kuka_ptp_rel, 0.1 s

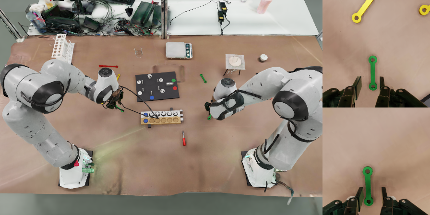R joints 58 6 -18 -159 15 164 57, 290 -295 25, -2 1 -100, -50 -86 0, 36. L joints -44 5 10 -155 -1 159 -88, 345 313 52, 1 0 -100, 83 -56 1, 35. Camera -300 28 1286, 45 0 -89, 0 -100 0

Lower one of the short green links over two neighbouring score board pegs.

R: PTP_REL {A1 -0.09, A2 -0.06, A3 0.07, A4 0.00, A5 -0.05, A6 0.02, A7 0.05}
R: GRIP(35.3)
L: GRIP(35.4)
